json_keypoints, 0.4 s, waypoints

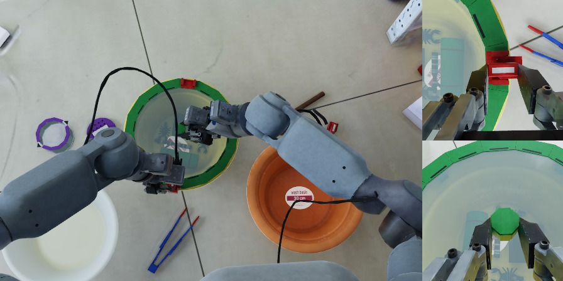R 455 110 138, 13 67 -73, 98 -19 0, 26. L 321 136 144, -6 -32 -95, -98 18 0, 28. Camera 112 53 1433, 23 -1 -97, -6 -100 0
{"right": {"points": [439.6, 30.0, 225.9, 432.1, 114.6, 138.1, 477.3, 106.0, 138.0]}, "left": {"points": [328.1, 174.2, 257.3, 297.3, 140.1, 143.9, 344.1, 131.3, 143.8]}}

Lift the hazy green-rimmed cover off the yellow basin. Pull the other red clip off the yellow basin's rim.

{"right": {"points": [440.0, 29.0, 224.9, 445.2, 111.1, 137.0, 464.9, 107.4, 136.9]}, "left": {"points": [317.2, 174.8, 256.9, 300.0, 138.1, 143.5, 319.7, 134.4, 143.5]}}
